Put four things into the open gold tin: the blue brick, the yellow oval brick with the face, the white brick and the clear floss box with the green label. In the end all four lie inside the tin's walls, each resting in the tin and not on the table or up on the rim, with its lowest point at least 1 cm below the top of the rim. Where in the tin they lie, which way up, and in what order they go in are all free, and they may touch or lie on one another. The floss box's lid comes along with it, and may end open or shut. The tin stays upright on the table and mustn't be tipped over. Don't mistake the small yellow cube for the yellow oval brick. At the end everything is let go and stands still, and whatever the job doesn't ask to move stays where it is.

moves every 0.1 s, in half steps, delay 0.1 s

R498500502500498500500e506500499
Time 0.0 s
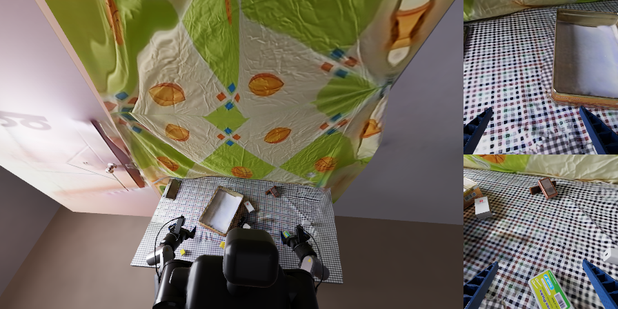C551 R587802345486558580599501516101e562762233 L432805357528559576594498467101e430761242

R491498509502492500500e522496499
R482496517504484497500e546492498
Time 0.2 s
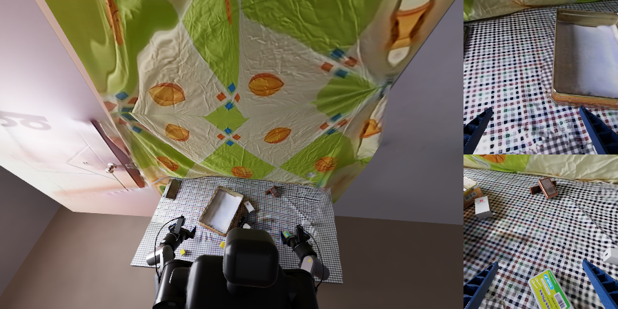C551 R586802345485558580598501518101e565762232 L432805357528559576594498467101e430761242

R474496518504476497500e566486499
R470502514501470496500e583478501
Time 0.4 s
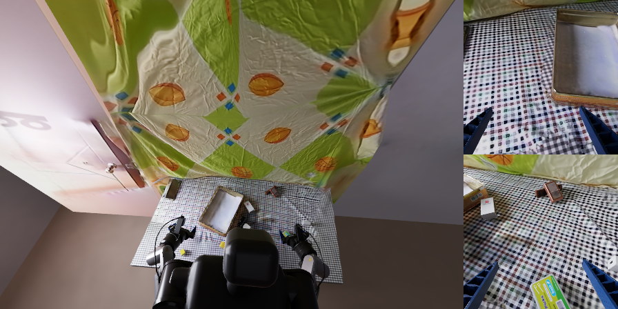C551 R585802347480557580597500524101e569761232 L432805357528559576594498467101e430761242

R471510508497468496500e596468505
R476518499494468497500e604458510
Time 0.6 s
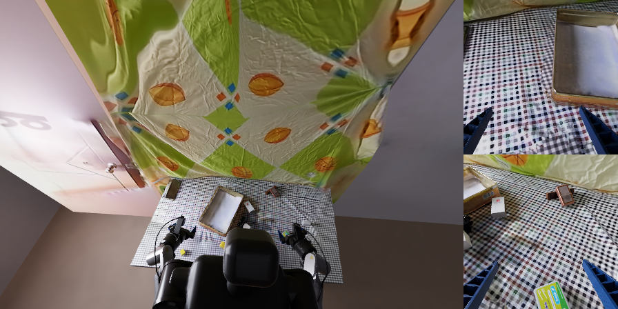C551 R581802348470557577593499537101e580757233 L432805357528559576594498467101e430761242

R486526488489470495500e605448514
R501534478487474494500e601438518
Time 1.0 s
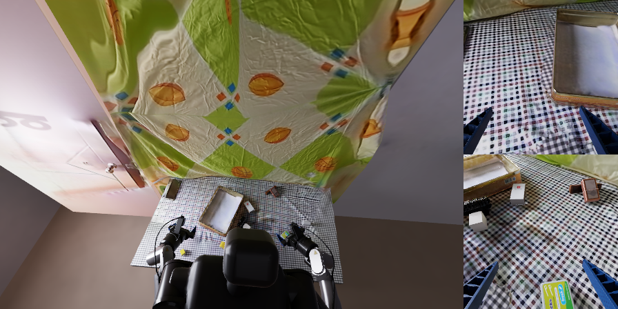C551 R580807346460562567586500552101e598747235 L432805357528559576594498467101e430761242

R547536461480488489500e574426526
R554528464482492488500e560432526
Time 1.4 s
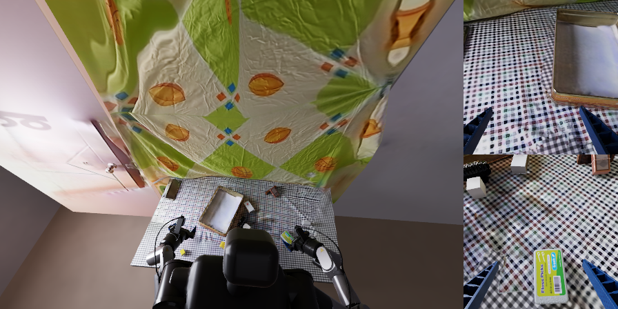C551 R589813339460573555581501558101e612733240 L432805357528559576594498467101e430761242

R530510486493498493500e518472512
R511504494e506488503
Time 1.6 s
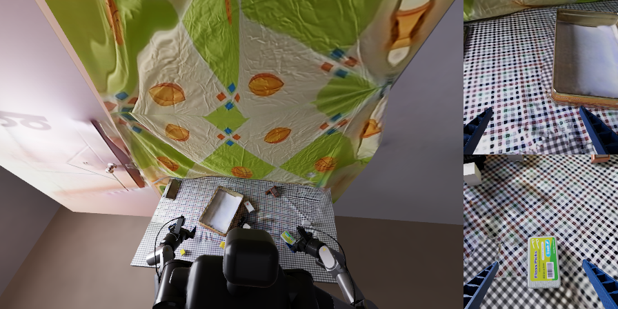C551 R593814337462576552581500559101e615729242 L432805357528559576594498467101e430761242

hold
hold
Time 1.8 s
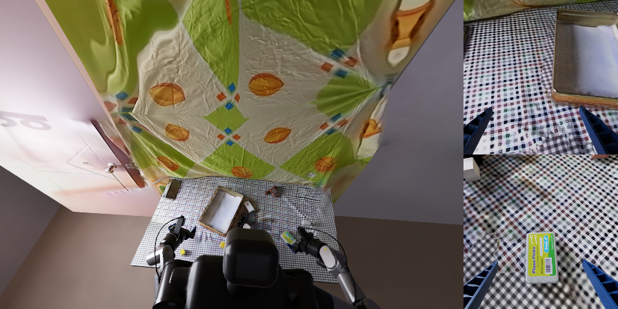C551 R594815336462577552581500559101e616728242 L432805357528559576594498467101e430761242

hold
hold
R493520511500500502485
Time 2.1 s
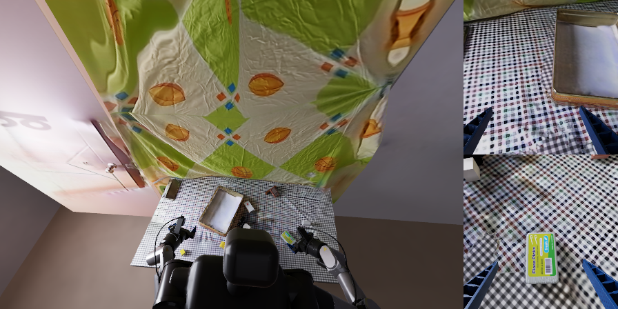C551 R594815336462577552581500559101e616728242 L432805357528559576594498467101e430761242

R485538520500500502485
R479554523500500502491
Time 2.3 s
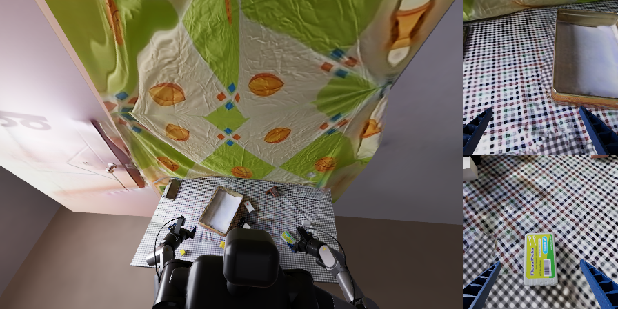C551 R593818338462577552581500559087e614732244 L432805357528559576594498467101e430761242

R481562525
R486556518
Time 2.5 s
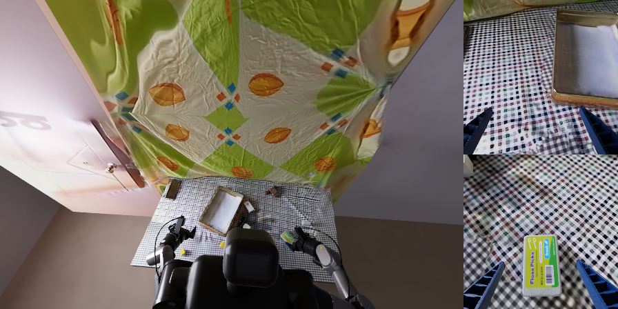C551 R591825340462577552581500559087e612736247 L432805357528559576594498467101e430761242

R491544511
R497530505500500500482
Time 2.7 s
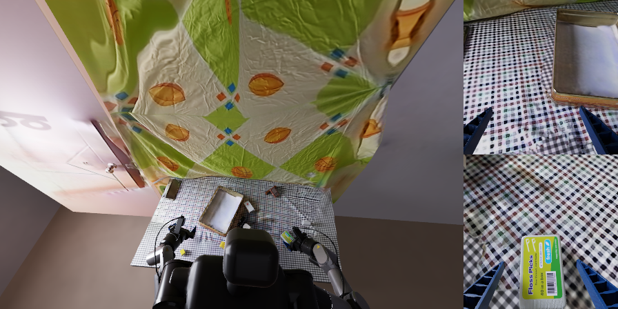C551 R591828341462577552581500559087e610739249 L432805357528559576594498467101e430761242

R496520503500500500482
R498510500500500500461
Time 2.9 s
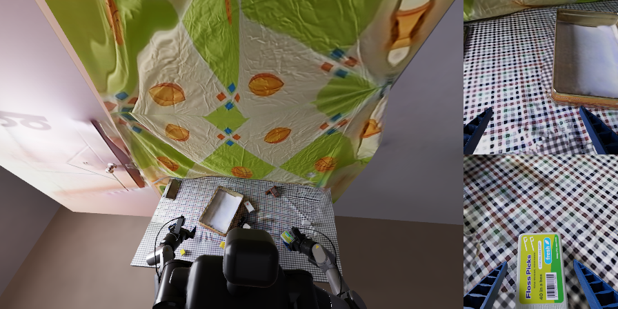C551 R591831341462577552581500559075e609741250 L432805357528559576594498467101e430761242

R498504500500500500470
R498502500500500500483
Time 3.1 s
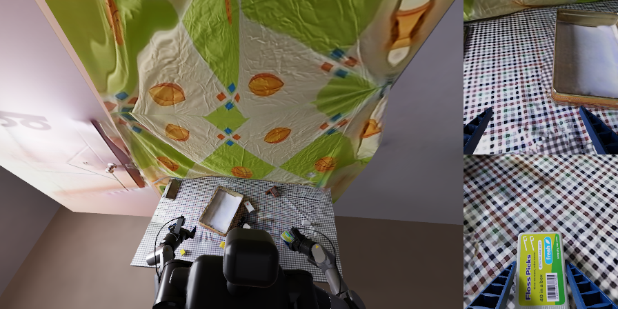C551 R590832341462577552581500559056e609742250 L432805357528559576594498467101e430761242

R498502500500500500485
R498456500500500500485
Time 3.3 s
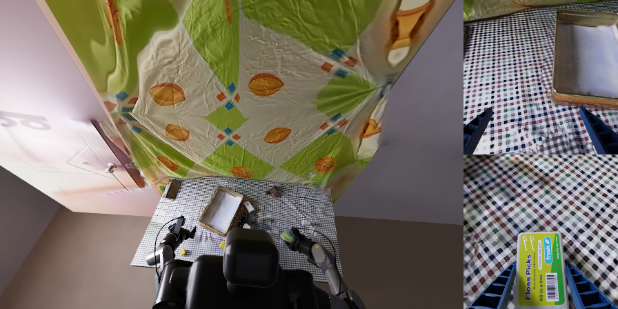C551 R590832342462577552581500559055e609741250 L432805357528559576594498467101e430761242

R500412500500500500486
R504432501
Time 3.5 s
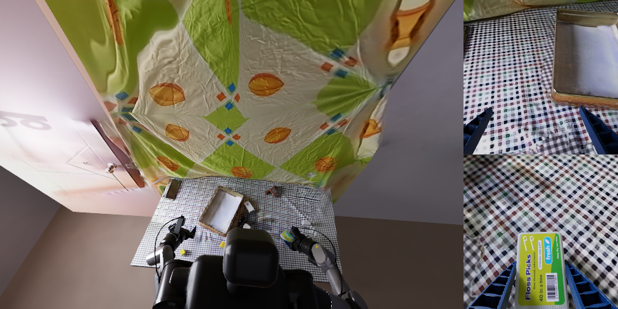C551 R590824342462576552581501558055e612737249 L432805357528559576594498467101e430761242

R504480497
R499502496
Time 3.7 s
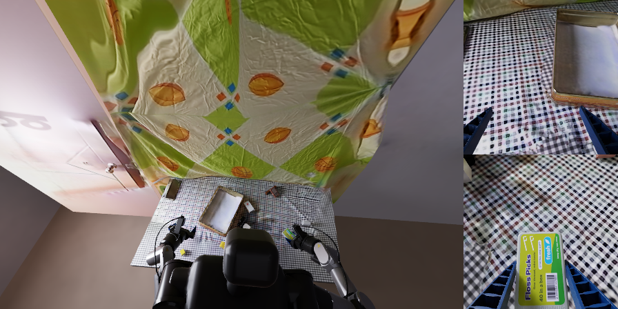C551 R590821342462577552581500559055e614735248 L432805357528559576594498467101e430761242

hold
hold
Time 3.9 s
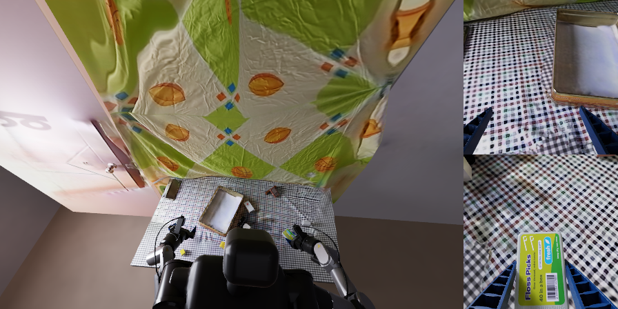C551 R590821342462577552581500559055e614734248 L432805357528559576594498467101e430761242

R467470513500498500490
R437440527500496500490
R426444534504492499490
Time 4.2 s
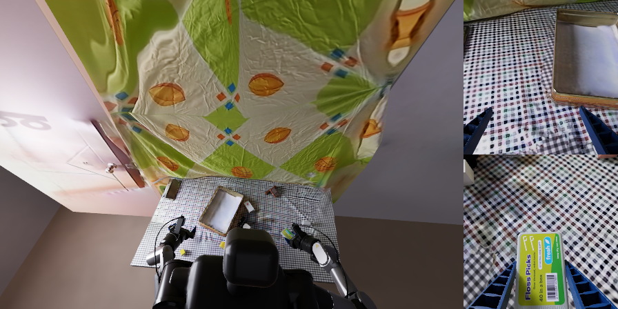C551 R585816344462577551581501559055e615732249 L432805357528559576594498467101e430761242

R432470534502492500490
R431484530500492500490
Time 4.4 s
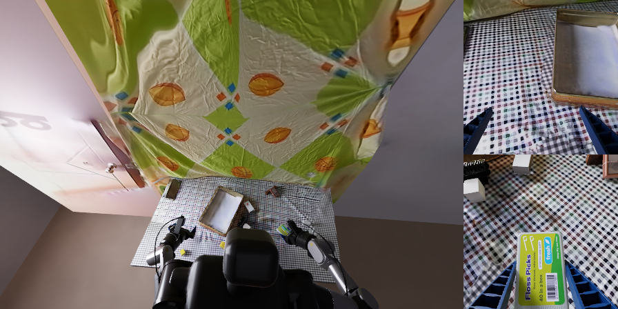C551 R580813346461577551580500560055e616732251 L432805357528559576594498467101e430761242

R430484534502492502490
R430486532502492502490
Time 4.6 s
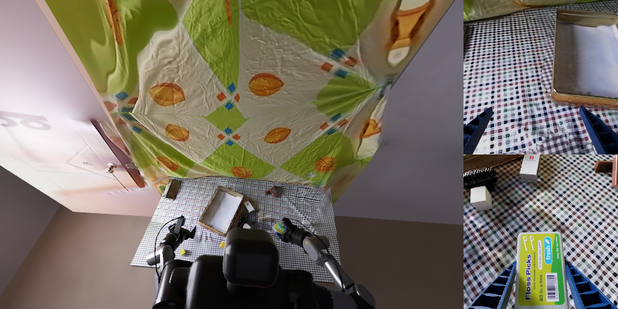C551 R573812349460577550578500562055e615734254 L432805357528559576594498467101e430761242

R432490532502494500490
R430490534502492500490
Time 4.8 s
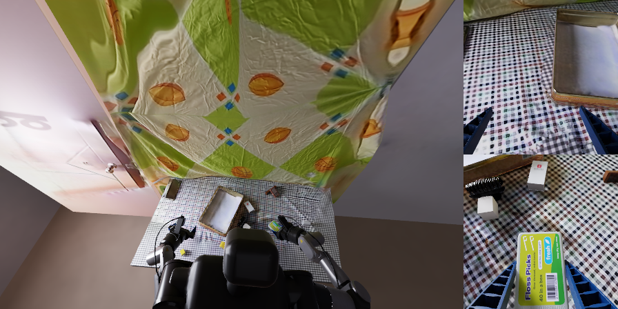C551 R567811352459577549577500564055e613737258 L432805357528559576594498467101e430761242

R428490532500492502490
R430492534500494502490
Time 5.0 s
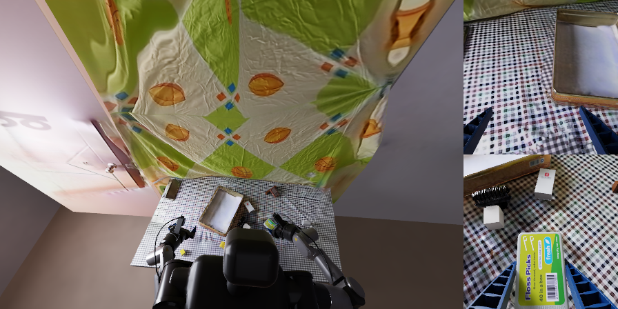C551 R558810356457577548575500566055e610741262 L432805357528559576594498467101e430761242

R432494534502492500490
R432494532502492500490
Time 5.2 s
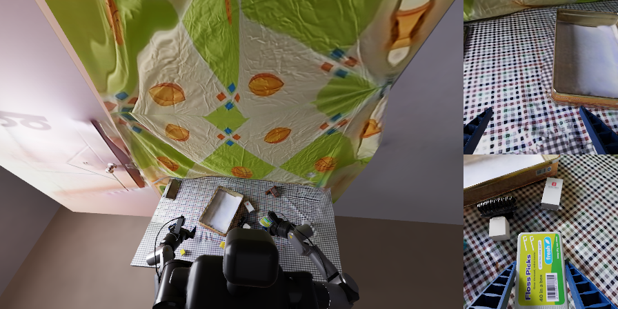C551 R551810359456577547573500568055e607744267 L432805357528559576594498467101e430761242

R432494532500492500490
R432496532500492502490
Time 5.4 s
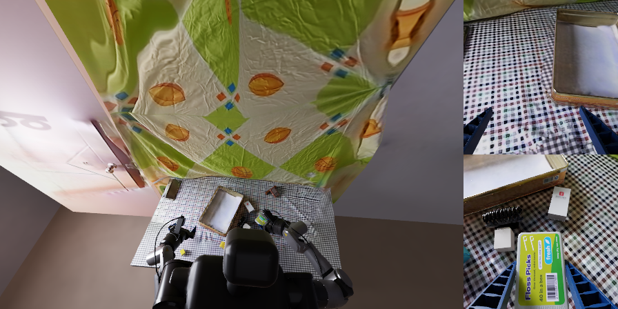C551 R545810362455577546572500570055e604746271 L432805357528559576594498467101e430761242

R432494534500494502490
R434498531500494500490
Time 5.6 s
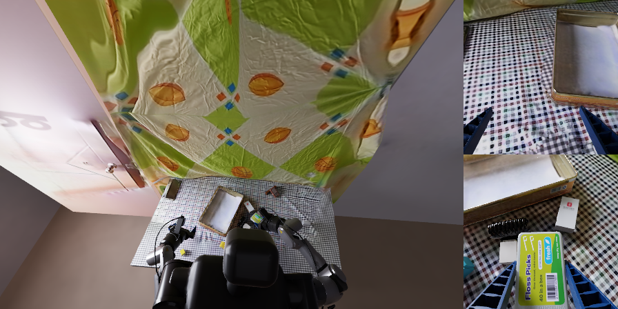C551 R540809364454576545570500571055e601748275 L432805357528559576594498467101e430761242

R432496532502492500490
R434498531500492500490
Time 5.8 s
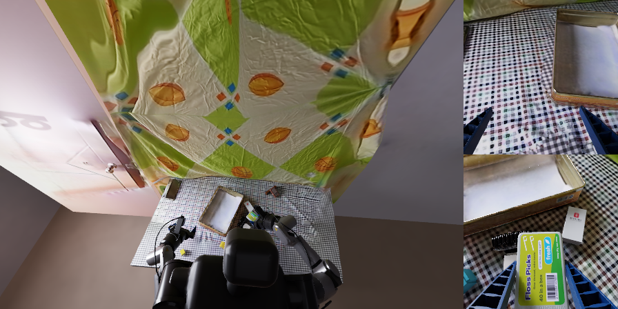C551 R531809368453576544568500573055e596750280 L432805357528559576594498467101e430761242

R432498532500492500490
R432500532500494500490
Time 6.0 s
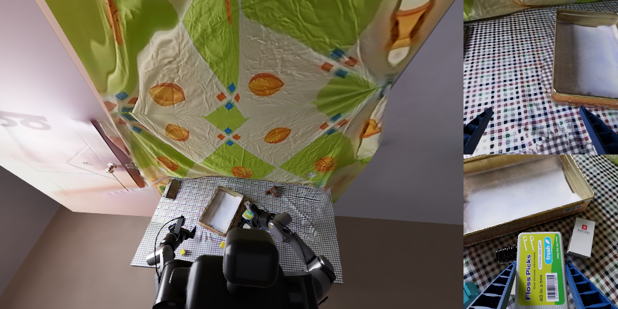C551 R526809370452577543567500574055e593751284 L432805357528559576594498467101e430761242

R431500530500494500490
R433502529500494500490
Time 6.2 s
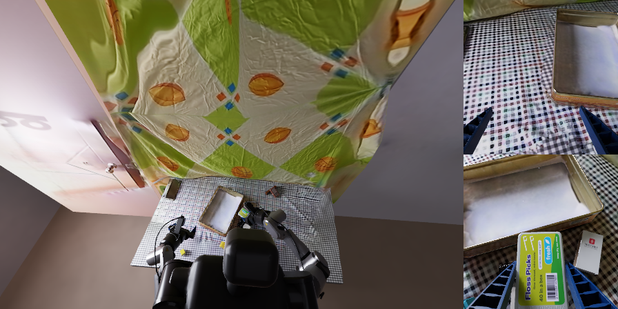C551 R520810373451577542565500576055e588752288 L432805357528559576594498467101e430761242

R434502531502492500490
R434506531502492500490
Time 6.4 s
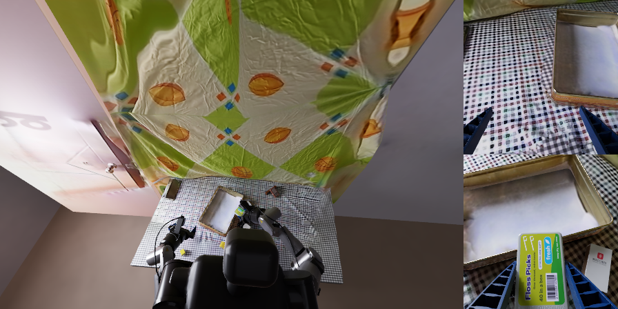C551 R513810376450577541564500577055e583752293 L432805357528559576594498467101e430761242

R434506531
R434510531500496500490
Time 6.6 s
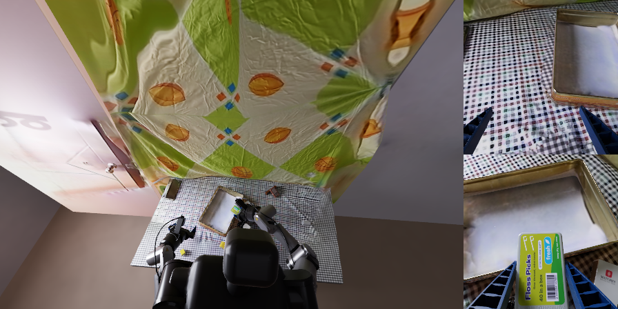C551 R505811380449577540562500579055e576752298 L432805357528559576594498467101e430761242

R431512530500494500490
R437524529500494500490
